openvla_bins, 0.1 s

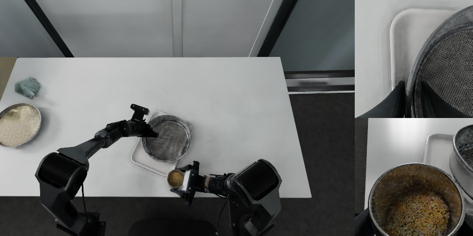R -4 245 868, -85 2 53, 24 -88 42, 75. L -127 46 965, 34 4 94, 89 31 -33, 17. Camera 926, -1 -41 -91

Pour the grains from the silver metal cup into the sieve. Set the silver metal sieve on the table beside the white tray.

129 129 128 127 127 127 85 128 128 128 128 128 128 0
